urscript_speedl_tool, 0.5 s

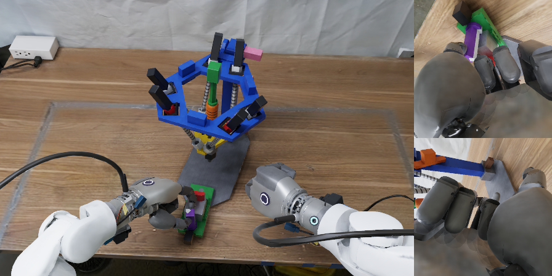R 152 695 415, 30 59 75, 90 7 -42, 54, tips -36 -135 237, -33 -200 239, -7 -141 131, 15 -145 126, 32 -144 124. L -34 770 378, 44 90 -6, 12 1 99, 16, tips -46 148 235, -46 173 236, -18 134 146, 1 139 144, 16 150 121. Camera 853, 0 79 61, 100 -1 0

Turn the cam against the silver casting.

speedl(in_tool([0.000, 0.000, 0.000, 0.00, 0.00, 0.00]), a=5) # right
rq_move(104) # right
set_thumb([0.000, 0.000, 0.000]) # right
set_index([0.000, 0.000, 0.000]) # right
set_middle([0.000, 0.000, 0.000]) # right
set_ring([0.000, 0.000, 0.000]) # right
set_little([0.000, 0.000, 0.000]) # right
speedl(in_tool([-0.002, 0.000, 0.002, 0.29, 0.02, 0.61]), a=5) # left
rq_move(255) # left
set_thumb([0.000, 0.000, 0.000]) # left
set_index([0.000, 0.000, 0.000]) # left
set_middle([0.000, 0.000, 0.000]) # left
set_ring([0.000, 0.000, 0.000]) # left
set_little([0.000, 0.000, 0.000]) # left
